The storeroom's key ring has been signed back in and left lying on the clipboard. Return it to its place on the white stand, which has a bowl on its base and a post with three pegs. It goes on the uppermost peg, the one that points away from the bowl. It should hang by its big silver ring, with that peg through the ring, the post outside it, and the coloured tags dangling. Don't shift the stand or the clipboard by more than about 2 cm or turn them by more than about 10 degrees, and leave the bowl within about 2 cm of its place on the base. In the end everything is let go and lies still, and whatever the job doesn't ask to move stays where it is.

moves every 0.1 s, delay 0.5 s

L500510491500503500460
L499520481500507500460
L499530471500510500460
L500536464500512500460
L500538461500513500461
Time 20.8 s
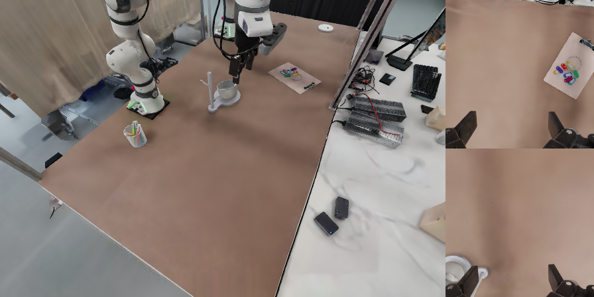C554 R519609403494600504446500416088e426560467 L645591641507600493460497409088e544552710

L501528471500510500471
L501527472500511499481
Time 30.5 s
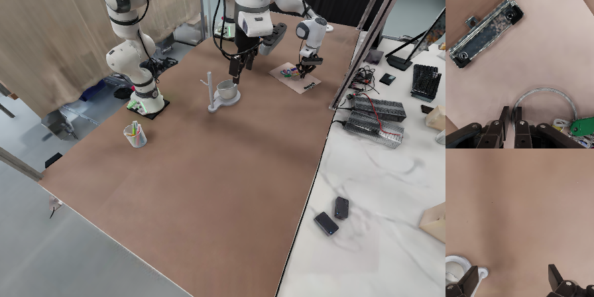C554 R519609403494600504446500416088e426560467 L641718559500600499400500506008e576624658

L499501501
L499501502
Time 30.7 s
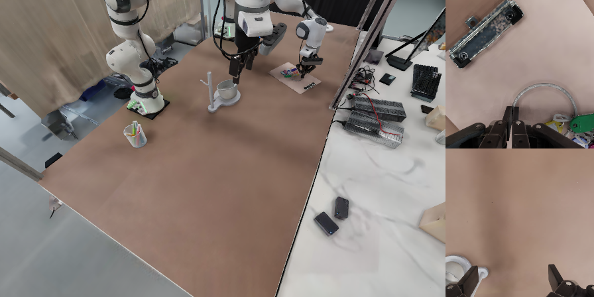C554 R519609403494600504446500416088e426560467 L641718559500600499400500506005e576624658

L499501502
L499501502
L499501502
L499501502
L499501502
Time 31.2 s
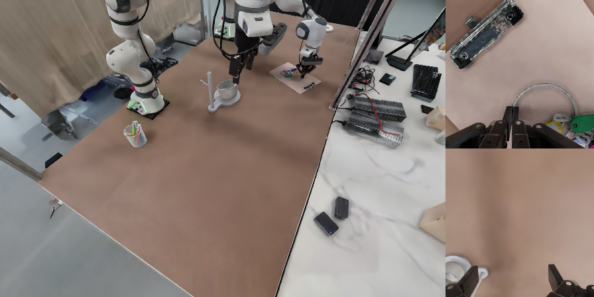C554 R519609403494600504446500416088e426560467 L641718559500600499400500506005e576624658

L499489502
L499477502
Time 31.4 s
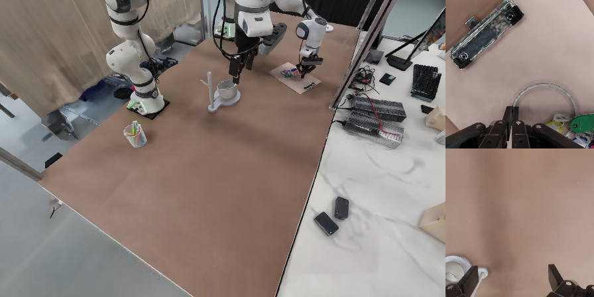C554 R519609403494600504446500416088e426560467 L641718559500600499400500506005e576624658

L493462501499496503495
L486448500498493504495
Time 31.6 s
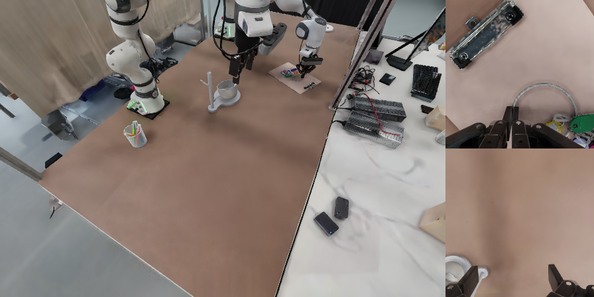C554 R519609403494600504446500416088e426560467 L641718559500600499400500506005e576623658

L469438498497489507495
L454433497496486509495
L438435496495484510495
L430438497494483510495
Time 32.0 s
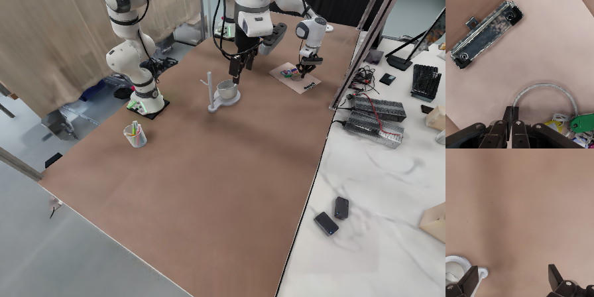C554 R519609403494600504446500416088e426560467 L641717559501600499400501506005e576622658

L432449500495484508495
L438458503496486507495
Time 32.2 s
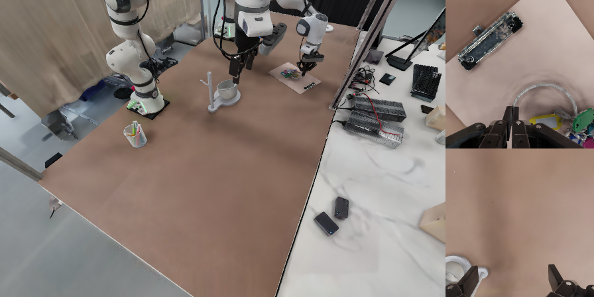C554 R519609403494600504446500416088e426560467 L640710557499600496400499503005e576616659

L444464504496487506495
L459472505497490505495
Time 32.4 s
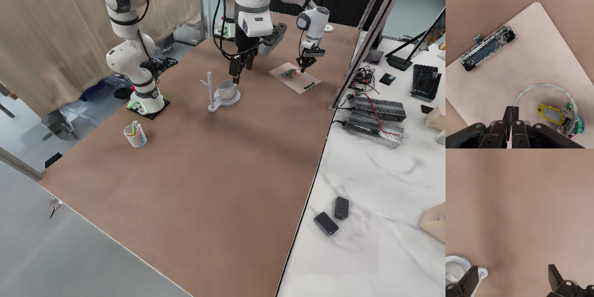C554 R519609403494600504446500416088e426560467 L635703556496600494400496498005e575610660

L460473503497490505495
L459472501496489505495
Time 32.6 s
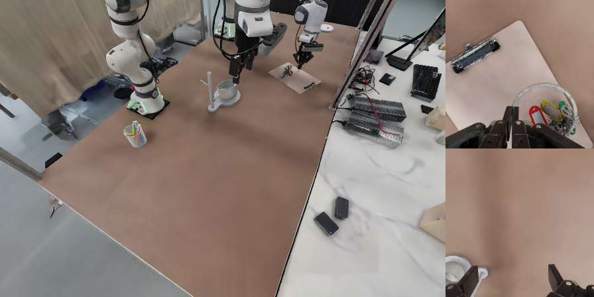C554 R519609403494600504446500416088e426560467 L623694552492599489401490489005e573599663

L455470497495489505495
L461473497496491504495
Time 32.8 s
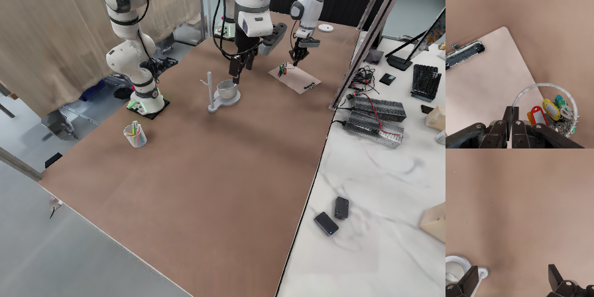C554 R519609403494600504446500416088e426560467 L615689552490599486402488484005e571592665

L460472497496491504495
L458471495495490504495
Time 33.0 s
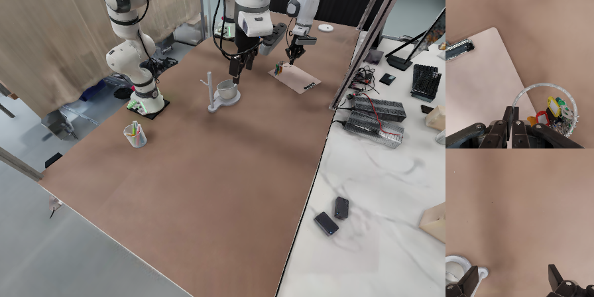C554 R519609403494600504446500416088e426560467 L610687552489598485403486480005e569587667

L454470493495489504495
L461473495496490503495
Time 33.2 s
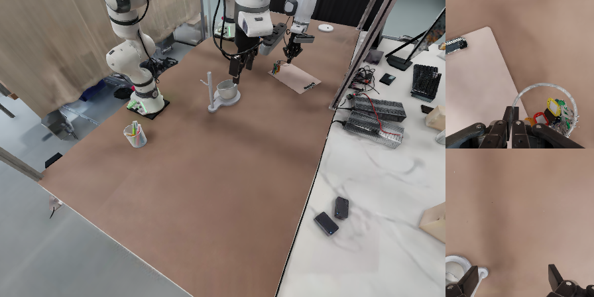C554 R519609403494600504446500416088e426560467 L606685551488598482404484477005e568585668

L460473495496490503495
L458473493495490503495
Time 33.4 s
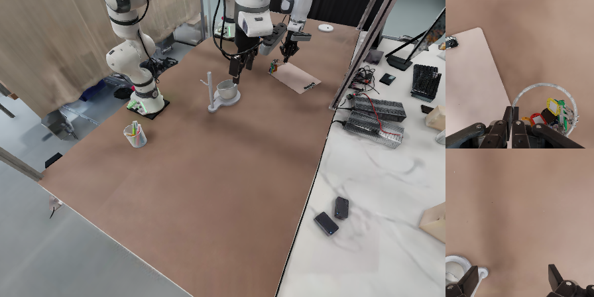C554 R519609403494600504446500416088e426560467 L599682550487597479405481474005e565581670

L453471491494489503495
L461475493495491503495
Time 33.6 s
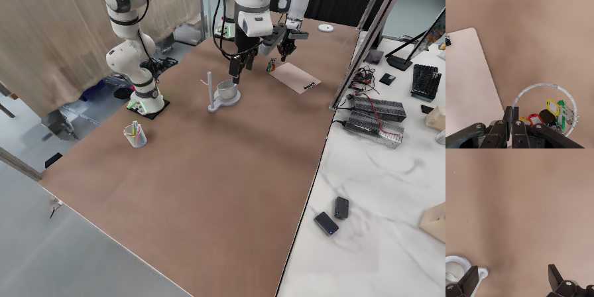C554 R519609403494600504446500416088e426560467 L595681550486596477407479471005e564579671

L459474493495491503495
L458474492495490503495
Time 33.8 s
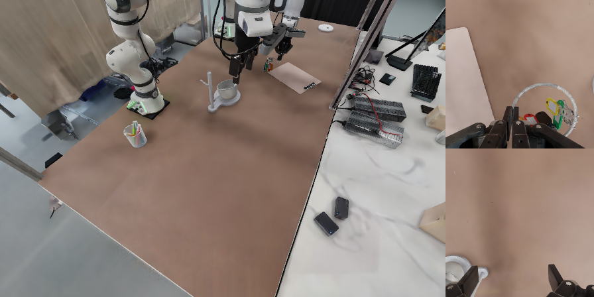C554 R519609403494600504446500416088e426560467 L589678549486596475408478468005e562576673

L454472489494489503495
L460475491495491502495
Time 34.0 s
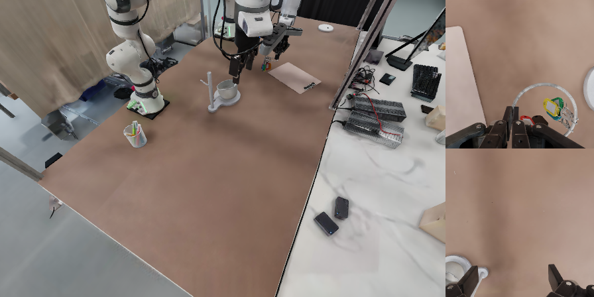C554 R519609403494600504446500416088e426560467 L584676547486595472410476464005e559573674

L458475490495491502495
L457475490495490503495
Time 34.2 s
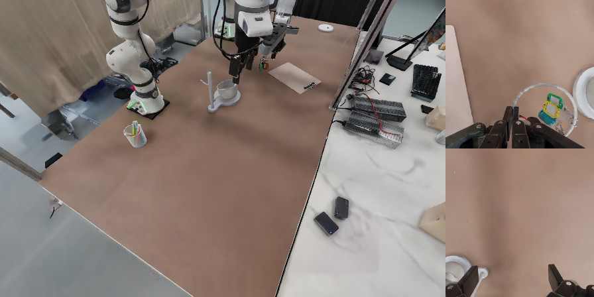C554 R519609403494600504446500416088e426560467 L578674546486594469411474462005e557571675

L453474488494489503495
L460476490495491503495
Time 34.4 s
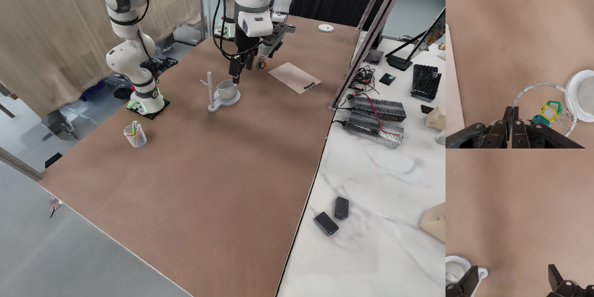C554 R519609403494600504446500416088e426560467 L573672545486593466413472459005e555569676

L458476489495491503495
L458476488494490503495
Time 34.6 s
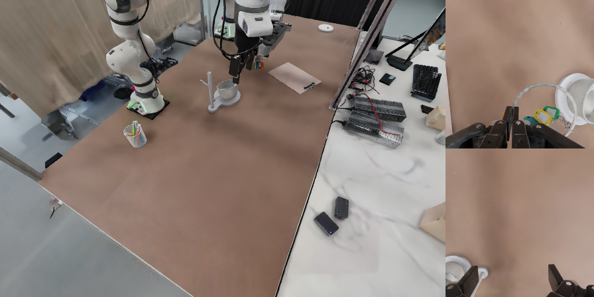C554 R519609403494600504446500416088e426560467 L566669544487592463415470456005e551567677

L454475486493489502495
L462478489495491502495
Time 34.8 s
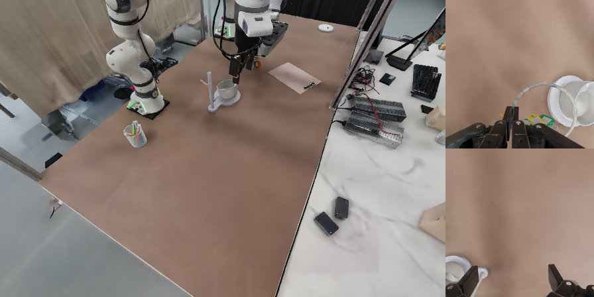C554 R519609403494600504446500416088e426560467 L562668542488591461417469454005e550566677

L461478489495491501495
L461478487494490500495
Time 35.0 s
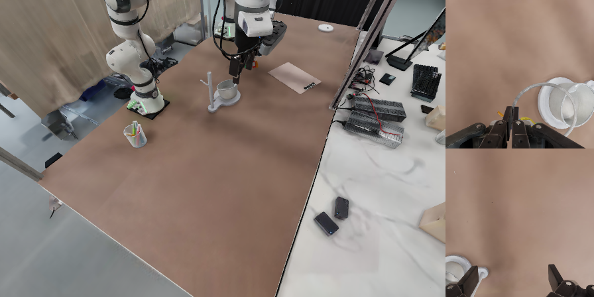C554 R519609403494600504446500416088e426560467 L556666541488590458419467451005e547565677

L458477485493489500495
L463480487494491500495
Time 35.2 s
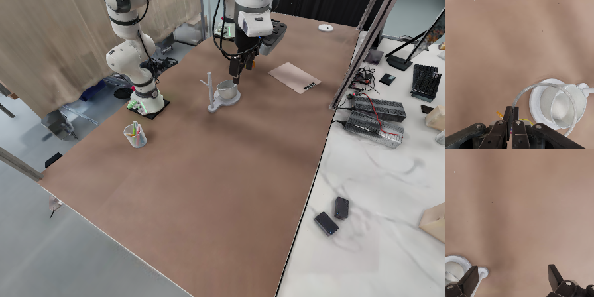C554 R519609403494600504446500416088e426560467 L550664539489589455422464449005e545564678

L461480487494491501495
L461479486494491501495
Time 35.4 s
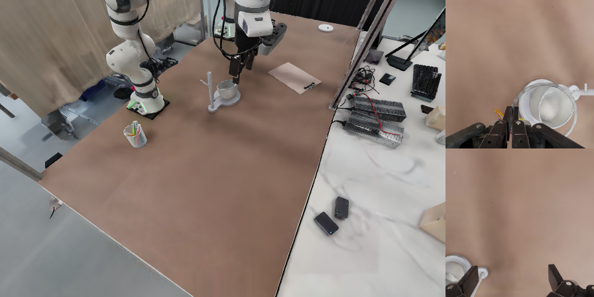C554 R519609403494600504446500416088e426560467 L544663538489587452424462447005e542563678

L457479484493490501495
L463480486494492501495
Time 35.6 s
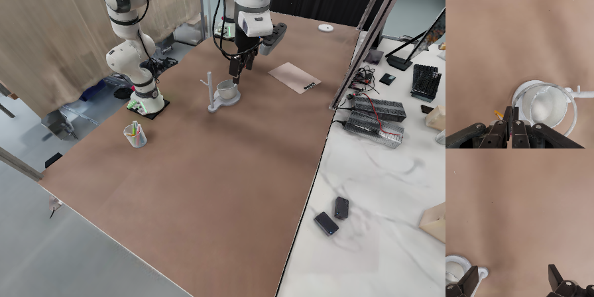C554 R519609403494600504446500416088e426560467 L539661536492586450427460445005e539563677

L461481484494491501495
L460480481494490500495
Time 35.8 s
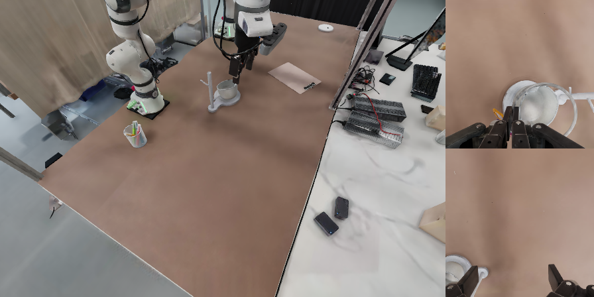C554 R519609403494600504446500416088e426560467 L533660535493585447429459443005e536562677

L457480478493489500495
L462480479494491500495
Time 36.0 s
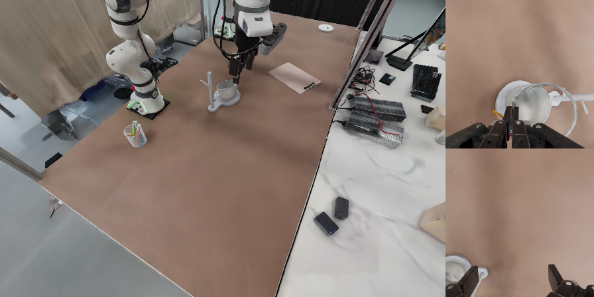C554 R519609403494600504446500416088e426560467 L528659533495583445431457441005e534562677

L460482476493492501495
L460485473493491501495
